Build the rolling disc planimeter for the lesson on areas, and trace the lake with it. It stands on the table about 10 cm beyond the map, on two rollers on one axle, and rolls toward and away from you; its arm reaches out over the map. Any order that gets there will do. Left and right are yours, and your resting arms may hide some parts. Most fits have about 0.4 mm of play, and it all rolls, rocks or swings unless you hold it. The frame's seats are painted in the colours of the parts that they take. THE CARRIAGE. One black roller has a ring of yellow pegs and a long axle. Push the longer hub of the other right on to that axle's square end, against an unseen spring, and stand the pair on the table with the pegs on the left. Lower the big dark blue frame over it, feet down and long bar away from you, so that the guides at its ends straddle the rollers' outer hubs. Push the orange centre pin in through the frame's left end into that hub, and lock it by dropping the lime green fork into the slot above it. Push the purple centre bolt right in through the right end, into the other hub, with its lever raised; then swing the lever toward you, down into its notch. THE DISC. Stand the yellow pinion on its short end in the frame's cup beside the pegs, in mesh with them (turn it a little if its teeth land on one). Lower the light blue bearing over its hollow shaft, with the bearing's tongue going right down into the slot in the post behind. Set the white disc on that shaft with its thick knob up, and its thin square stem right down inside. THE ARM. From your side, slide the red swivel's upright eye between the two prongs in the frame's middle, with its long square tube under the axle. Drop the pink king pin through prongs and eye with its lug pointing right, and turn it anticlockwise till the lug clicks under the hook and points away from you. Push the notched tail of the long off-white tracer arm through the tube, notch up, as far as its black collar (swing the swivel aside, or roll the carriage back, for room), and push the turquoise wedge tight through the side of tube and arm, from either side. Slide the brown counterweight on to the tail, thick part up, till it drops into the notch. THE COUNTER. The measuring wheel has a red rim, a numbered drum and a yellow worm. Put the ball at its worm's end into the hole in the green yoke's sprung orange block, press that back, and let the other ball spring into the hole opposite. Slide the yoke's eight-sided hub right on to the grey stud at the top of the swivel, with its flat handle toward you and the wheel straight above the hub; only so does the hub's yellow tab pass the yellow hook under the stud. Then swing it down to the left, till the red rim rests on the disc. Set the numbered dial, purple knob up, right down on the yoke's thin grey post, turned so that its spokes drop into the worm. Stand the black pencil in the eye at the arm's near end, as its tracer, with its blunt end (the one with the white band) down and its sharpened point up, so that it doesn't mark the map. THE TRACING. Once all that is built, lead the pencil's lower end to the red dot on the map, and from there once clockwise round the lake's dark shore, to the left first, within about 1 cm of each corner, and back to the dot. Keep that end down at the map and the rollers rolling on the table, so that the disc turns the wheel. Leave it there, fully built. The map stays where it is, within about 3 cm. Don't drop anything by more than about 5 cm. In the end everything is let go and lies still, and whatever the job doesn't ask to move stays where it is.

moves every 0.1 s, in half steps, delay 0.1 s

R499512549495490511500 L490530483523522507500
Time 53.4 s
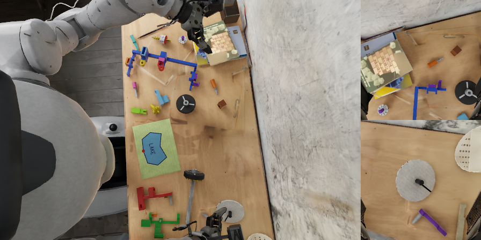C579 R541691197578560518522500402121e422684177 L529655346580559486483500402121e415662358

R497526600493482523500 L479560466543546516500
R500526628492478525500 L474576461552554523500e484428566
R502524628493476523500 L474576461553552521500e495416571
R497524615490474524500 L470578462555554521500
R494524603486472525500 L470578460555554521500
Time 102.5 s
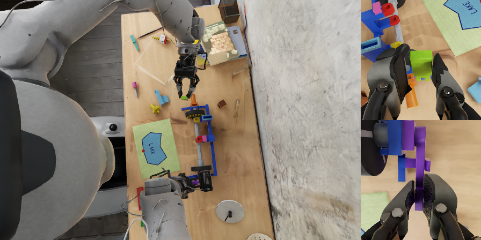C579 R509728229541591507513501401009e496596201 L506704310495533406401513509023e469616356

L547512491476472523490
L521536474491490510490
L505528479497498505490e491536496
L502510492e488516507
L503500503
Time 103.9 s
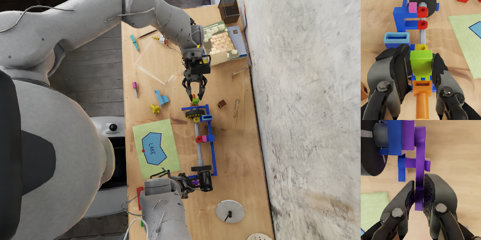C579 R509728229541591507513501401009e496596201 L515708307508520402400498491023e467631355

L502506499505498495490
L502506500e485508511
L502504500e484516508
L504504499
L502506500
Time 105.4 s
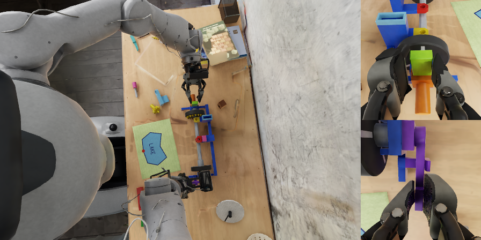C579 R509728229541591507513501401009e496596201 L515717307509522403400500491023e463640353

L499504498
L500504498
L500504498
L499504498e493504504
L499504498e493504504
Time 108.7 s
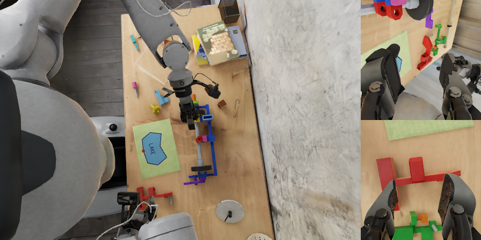C579 R468718216516579559598480501049e495606211 L509694281522561423512421440042e452605372

R448520486498486500500e507544477 L494470441501468556500e529500480
R481510491e508510475 L497480444501474548500e532510479
R505502495 L497508442501484531500
R507500497 L503530443501494515500
R505500497 L498526467501498506500
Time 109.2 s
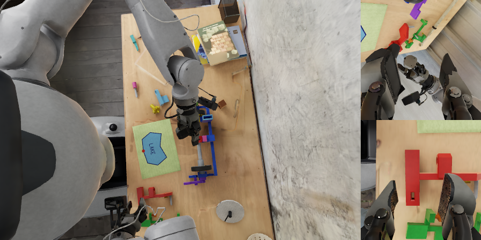C579 R458721213510580560597478514049e496614208 L508691265510570429562440449042e461605365

R505500497 L498508489
R505500497
hold
hold
hold
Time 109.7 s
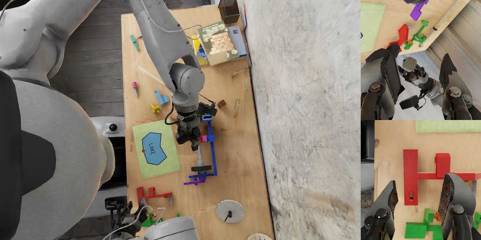C579 R459721213510580560596478514049e496614208 L508693262509570430563441449042e464606363

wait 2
R500526502
R500550502
R497556505
R494552507
R494540507
R494532507
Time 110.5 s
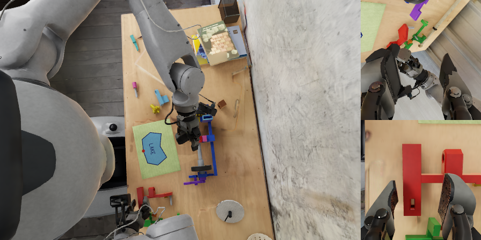C579 R460731213511580559596477514049e496622207 L508693262509570430563441449042e464606363

R500500500500500500500
R500500500
R498496501
R496490501
R496494501
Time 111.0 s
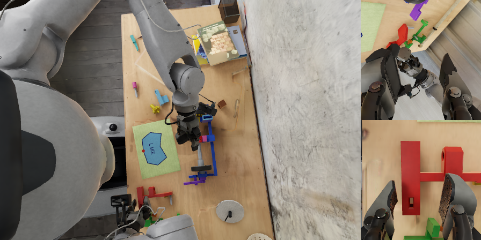C579 R460731213511580559596476514051e496623207 L508693262509570430563441449042e464606363

R495498503
R495498503
R495498503
R495502486492502500483
R494506472484504500484
R494512480488502499490
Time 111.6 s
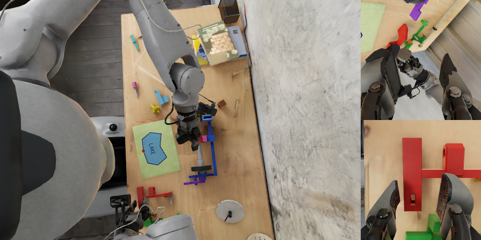C579 R460731211512582556596477514041e496622207 L508693262509570430563441449042e464606363

R497516493
R498518500
R498516500
R498514500
R498510500
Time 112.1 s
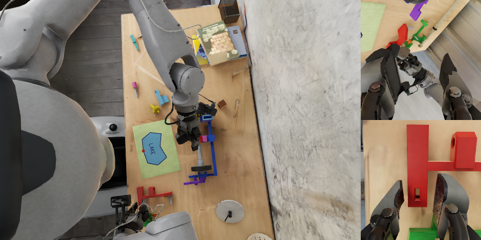C579 R459734209513584553596477514035e495624208 L508693262509570430563441449042e464606363

R500506500500502502465
R500504502500502502465
R500502502500500500477
R500502502500500500477
R500502502500500500477
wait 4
R501480502
R501458502
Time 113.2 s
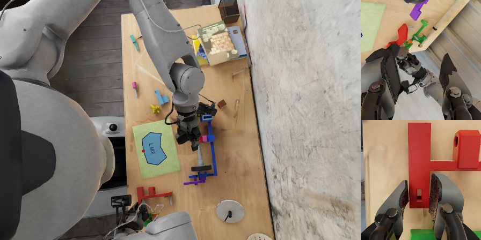C579 R459735209512584553596477514024e494623209 L508693262509570430563441449042e464606363

R510448519485488505490
R521450534469478509490
R535450560457462508490e426312602
R542452567448456510490e427298530
R555448579444452511490e426318499
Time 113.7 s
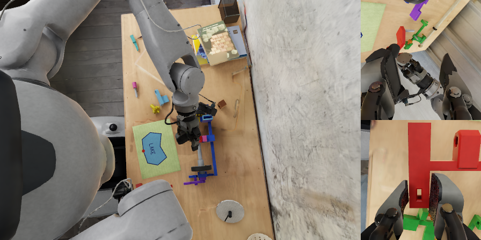C579 R461726214497595531595492531024e486599225 L508693262509570430563441449042e464606363

R567442590442448509490e431366498
R571442591450452504490e451424499
R564448587457458506490
R553460570468466505490
R549466555475470502490e512518501
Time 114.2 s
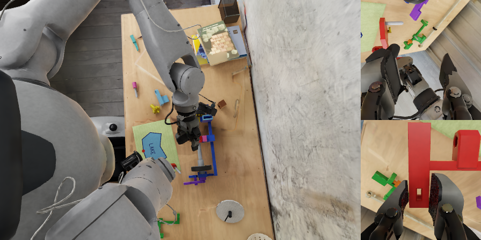C579 R473714230484597479576525560024e476576226 L508693262509570430563441449042e464606363

R553462537482470498490e518508486
R560458533491470494490
R570454500519478482490
R578454473546486472490e529436353
R560454463547496476490e526444340
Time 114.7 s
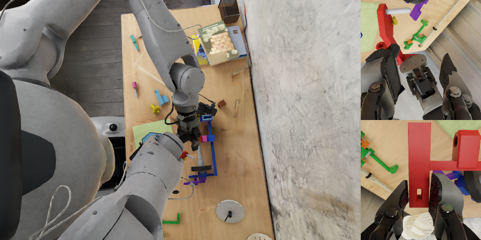C579 R490704236501597475560519577024e477573220 L508693262509570430563441449042e464606363

R540462481541500485490
R522472511522500493490
R511478533507502497490
R502488533
R503496513
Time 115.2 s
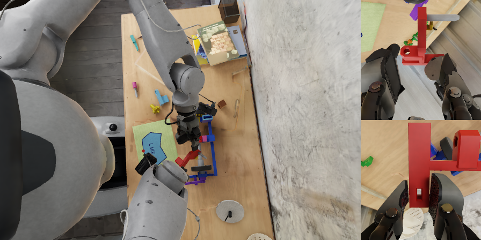C579 R497697236511599497560496580024e479566200 L508693262509570430563441449042e464607363

R502500500
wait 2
L503520480
L505542462498502500500
L501540461
L500532473
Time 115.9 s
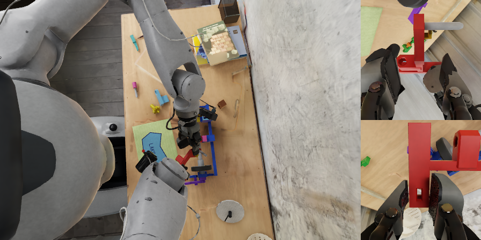C579 R497696237512599497560495580024e479565200 L508698258509570429563441449042e467609360

L502514484
L499506494
L502500499500500500460
L500500498500500500460
L500500498500500500472
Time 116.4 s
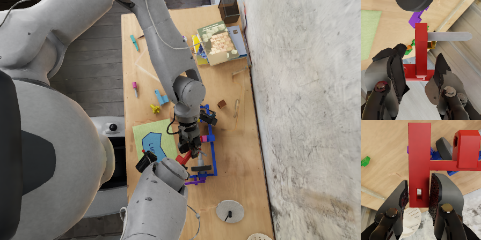C579 R498696237512599497560495580024e479565200 L509700255509570429563441449021e469611357

L500500500500500500489
L500500500500500500489
L500500500500500500489
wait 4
R502500500500500500515
R504502501500500500515
R500476498500500500513
R493452494
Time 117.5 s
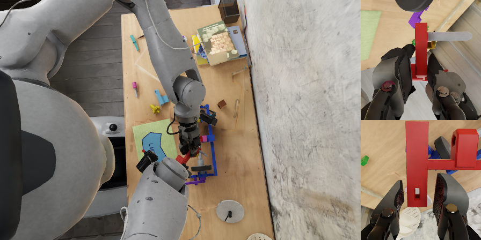C579 R498696237512599497560495580036e479565199 L509700255509570429563441449013e470611357

R498454465
R504470433
R509492420505522503500
R515504428513540505500
R517512455517550506496 L492502506493524476490
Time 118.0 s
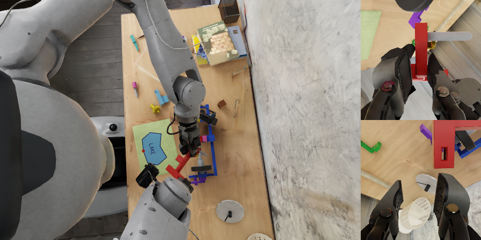C579 R500689225511599499566493575037e474560188 L509700255509570429563441449013e469611357

R516516475517554506500 L487504513489548452490
R521520491519560507492 L482512523488554448490
R524524493521566507494 L482512523488552448490
R526528496523572507494 L482512523488552446490e487520511
R521530499523574507500 L482512523488552448490e490524508
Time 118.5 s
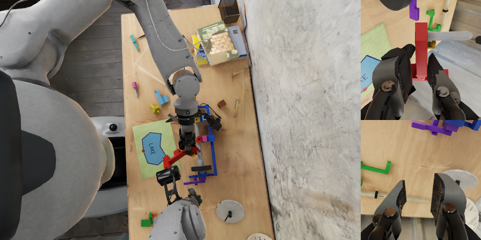C579 R505693221509599512595488528029e478564177 L505701258504558419507419442013e468613359

R516532502521574507500 L485508519486552447490
R511534505521574505500 L487506520486552445490
R506540508520576503500 L485510519488554446490
R497542514520576501500 L485512519488554446490
R487546520518576500500 L486508517486552445490e494534501
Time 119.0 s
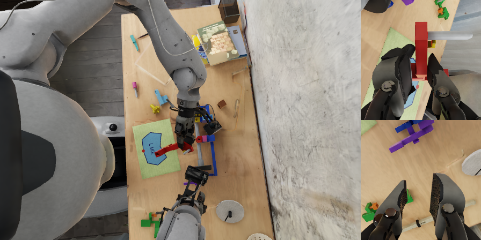C579 R511700221518596521593491464027e483574168 L501702262490550414447424462013e467617359

R482548523516576500500 L488506516486552447490e487540503
R475552527516576500500 L490504514485548451490
R473554528515576497500 L495504513486544454490
R471558528515570499500 L493504511487540458490
R473558527515566499500e510646492 L496504509489538460490
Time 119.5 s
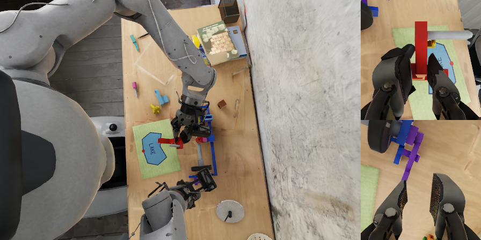C579 R510713226538591513540496409027e491600161 L497704267471549418408462509013e466625358

R484556517510544502500e507594514 L495506511491540461490
R493552513504522501500 L499510514491540461490
R506546508502510500500 L512516511491532469490
R505548503e515502541 L523520507491524475490e531492466
R506528501e517480543 L532524505495512486490e536488459
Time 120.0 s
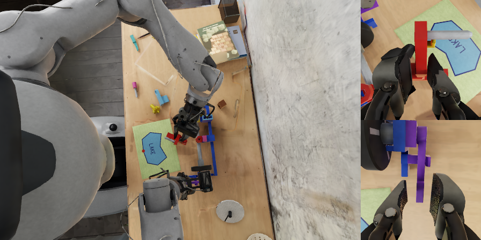C579 R508726229541591508513503401027e493621162 L497707270462553424409495542013e469627354

R507506497 L535528510503504497490
R506496501499498498474 L523520506
R500500498500500498474e504490509 L506508501
R500500498500500498486e504492509
R500498502500498500492
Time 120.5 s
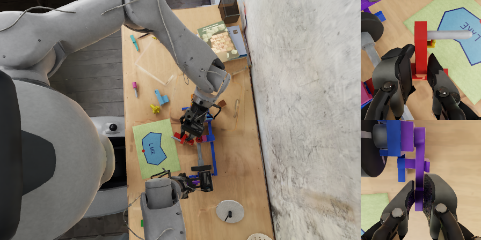C579 R509728229541591507513502401009e495618167 L503711271462554425411499545013e474626348

R500498502500500500492
R500500502500500500492
hold
hold
hold
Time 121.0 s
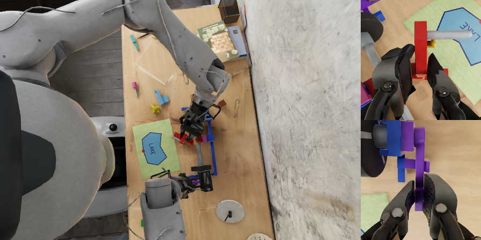C579 R509728229541591507513502401009e495617168 L502711271462554425411498545012e474626348

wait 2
L504500501
L508500500502502500490
L510502500
L510502500502500499490e517480479
L512502503e519474480
L511500505
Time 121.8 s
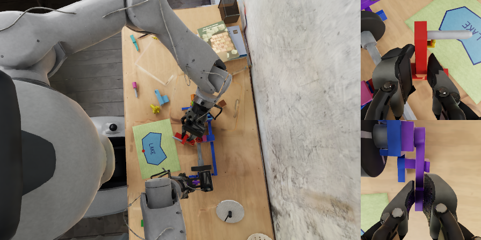C579 R509728229541591507513502401009e495617168 L504712271461554425411498545012e475625346

L510500502
L510498500
L518498500e514490477
L524500502e518490467
L530502505
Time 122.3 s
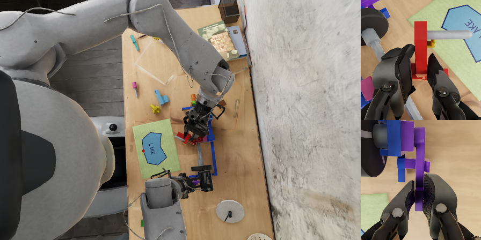C579 R509728229541591507513502401009e495617168 L506711271461554426411498545012e478623342

L530502505
L518502502
L506502499
hold
hold
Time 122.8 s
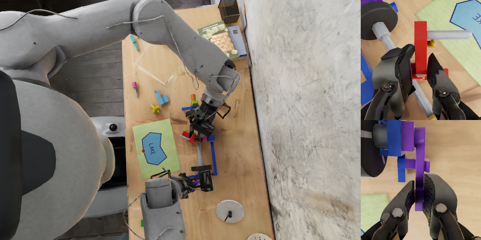C579 R509728229541591507513502401009e495617168 L511711272462555426411499545012e480623338

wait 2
L500500502502500500514
L500500500502500500509
L501484502500500500506
L505468505
L508446516502500499500e503444513
L509432525e500428516
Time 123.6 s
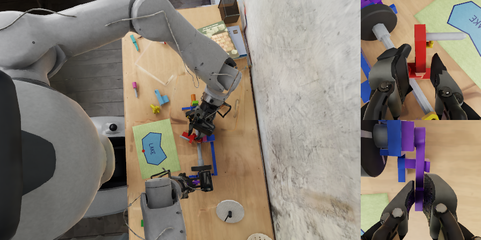C579 R509728229541591507513502401009e495617168 L511708272461555426411497545020e479619340

L478458550524492495505
L443490567545482492505
L407506572555478493508
L394512575562478492506e446384547
L383520585567476493509e450390527
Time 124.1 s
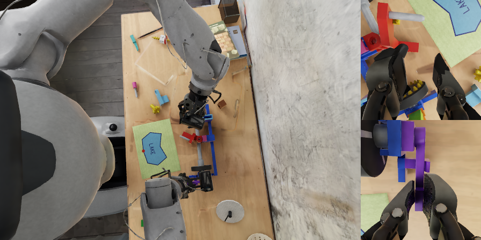C579 R509728229541591507513502401009e495617168 L501704286474578443406491532027e473599352

L380518591569476494507e458410513
L384518583565476493509
L387518576562478492506
L387520578561478494500
L387520578561478496500
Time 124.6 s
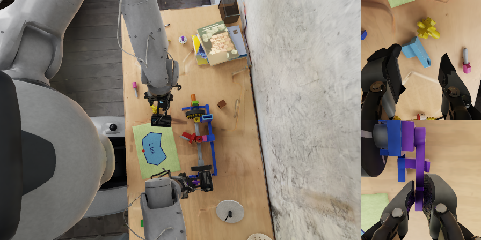C579 R509728229541591507513502401009e495617168 L475711308490599494400491501039e467583352

L388522574561480496500e549546460
L386524572560480498500e561578453
L414544543539486501500
L443560523522494501500
L477540511512498501500
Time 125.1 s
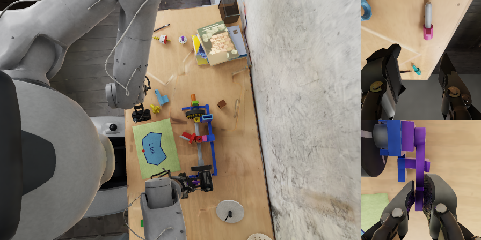C579 R509728229541591507513502401009e495617168 L453719325493592538402501480040e478594341

L485514503
hold
hold
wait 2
R498498501 L500524502
L499550504
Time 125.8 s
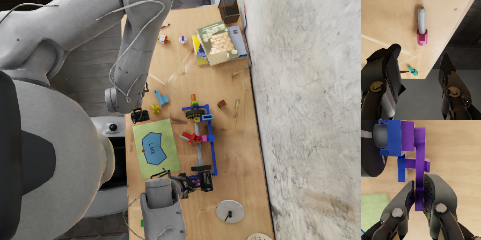C579 R509728229541591507513502401009e496617169 L451723326492591541402501480040e481602338

Re509476525 L497558505
Re509470533 L495552505
L497540505
L497532505e496530507
L499520504e496520509
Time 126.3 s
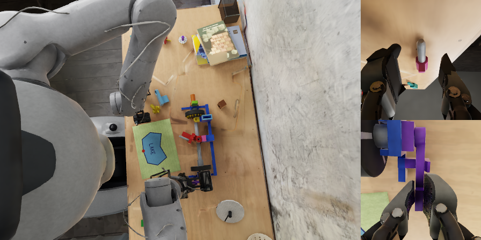C579 R509728229541591507513502401009e497613172 L451734326492591541402501480040e482611336

Re505478524 L498512501
R501500502500500500516e505474530 L500504500498500500461
R501498502500498500516 L500502500498500500461
R490476498500500500512 L500478502500500500474
R480454489 L500454502500500500493
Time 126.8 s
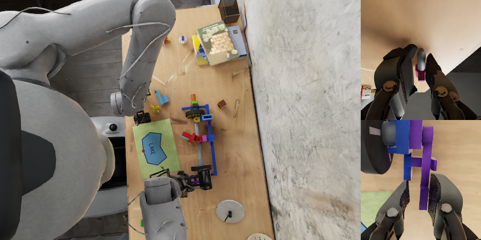C579 R508727230541591508514503401022e497610176 L450736326492591541402501480009e481613338

R468446505505492497500e497446505 L504444499502492500493
R461452517510484494500e497448514 L507446496502486499493
R439468541516466492509 L516454483503468495493
R423482564527450490509 L518458477508452494493
R408492568529446490513 L526464469508438492493
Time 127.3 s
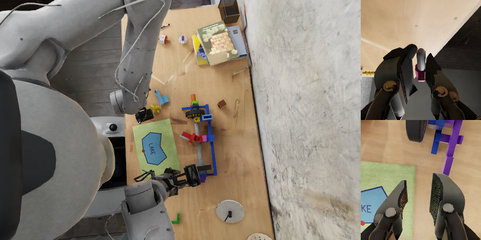C579 R496716239542586527533513406029e497604176 L451724325486589542407502464009e479605343

R406496566529446490508 L529466466511432490493e475508543
R403498570529444492506 L531468464511430490493e476514542
R406500566527444490500 L526472461508430492493
R424508562523452491500 L527478465510430492493
R441518558518462494500 L527484465510430492493
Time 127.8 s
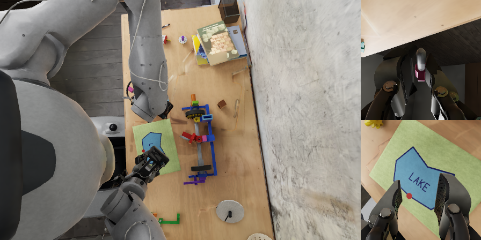C579 R473712260526568569575531441040e498609186 L457715317467587537446515417009e474606351

R475532552509478496500 L527490465510430492493
R500546543500492498500 L527496465510430492493
R509532525 L525504465510430492493
R505514505 L533508475517424490493e535428440
R505508495 L539516476519416488493e526450453
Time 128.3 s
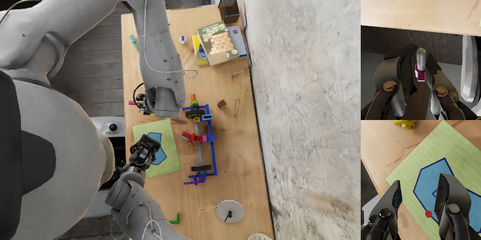C579 R468717271517562577583533455040e498616196 L460714308455586522495521402008e474605351

R506508493 L541524473521410489493e515476471
R506508493 L541532473521408489493e506502491
R506508493 L538536470521408491493
R508504494 L530536468518416492493
R505502495 L526534467514424493493
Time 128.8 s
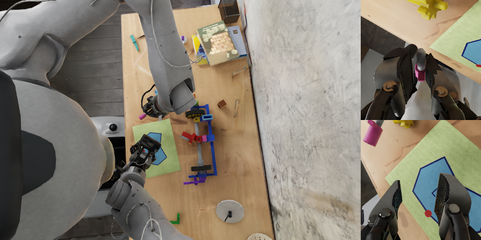C579 R468718271517562576583533455040e498616197 L468719300454589502555531423008e477601346

R502502499 L522524466509450496493e520488458
L519514463506472499493e525486446
L522506460504488499493
L521502456
L511500470
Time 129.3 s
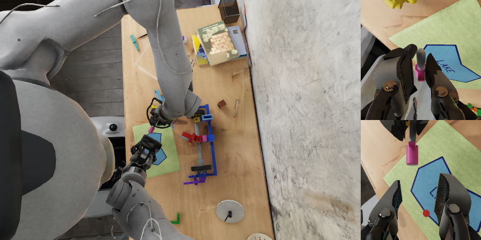C579 R468718271517563576583532454040e498616197 L474724289458590490583533455008e481601338

L505500489
hold
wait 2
R506518518498502500500
R510536537496504499500
R507532539
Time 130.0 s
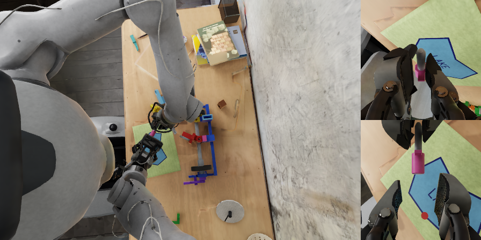C579 R470721272518564575582532453040e498617198 L475724286458590490583533454008e482602335

R501522529
R501510515
R498502508
R499498504500500500460
R500498502500500500460
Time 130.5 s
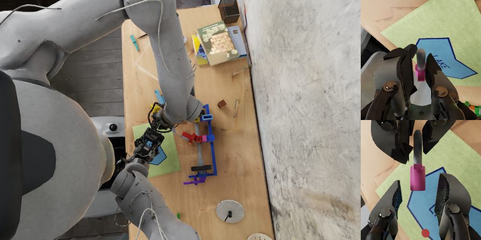C579 R470724277519564574582531452040e497621201 L475724286458590490583533454009e482602335

R500498502500500500474
R500498502500500500485
R500498502500500500485
R500500500500500500485
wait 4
L500502500502502499517
L502502500502502499517
L515484516500498498513
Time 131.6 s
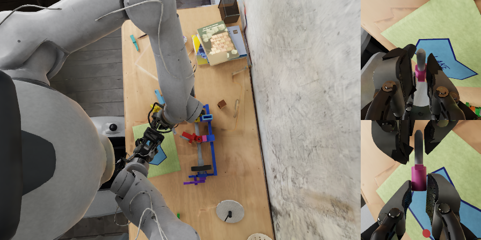C579 R470725277519564574582531452016e497621202 L475724286459591491582533454016e482601336

L529464532
L526460539496478491510e474448541
L512464538493460486510e456444564
R519480488497518528490 L485466546489442485519
R541458475494536558490 L478468542486430480514
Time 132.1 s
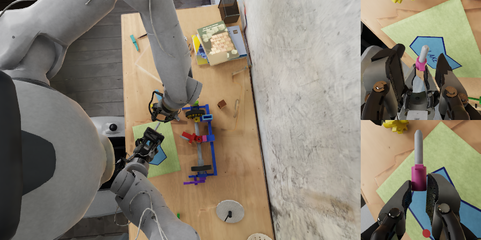C579 R470724277517566573580535450016e497620199 L479717293468592479592525471035e474594346

R563442470494546567490 L465476543484426480509
R565440470495546565490 L468482540484426480500
R562440472495546565490 L466496541484426480500
R562440474495546565490 L468504540482426479500e313564593
R566444475496548561490 L465512535484430482500e309578568
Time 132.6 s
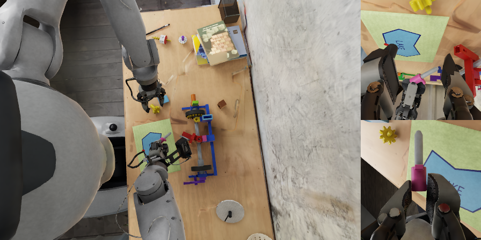C579 R480713268499577564523562425016e497607178 L473713304510590458594505534046e443595373

R564448474497548557490 L473516528484434482500
R562452472494550558490 L478536522487450487500
R564452472494552560490 L481556518492464492500
R566452473494556560490 L490540514497478497500
R567456471492560558490 L497514505498490500500
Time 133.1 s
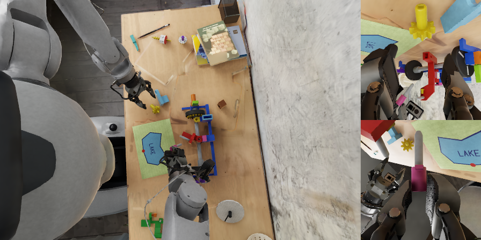C579 R492702262484576563461553425016e493602163 L468720310539583460572499569046e408613381

R565460470493560556490 L505500503
R564462472491560553490 L503500503
R560472481491554545490
R553478492493546537490
R542494514494530525490
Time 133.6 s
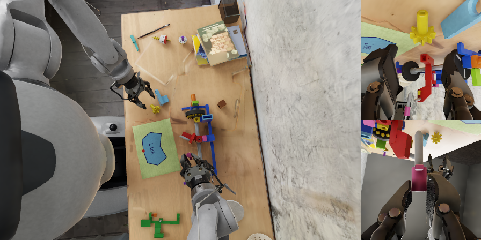C579 R507692255480572567408510462016e490602157 L468722310541582461569500572046e403616380

R537506534496518516490
R524516553498506508490
R521524560
R519526566
R519528566
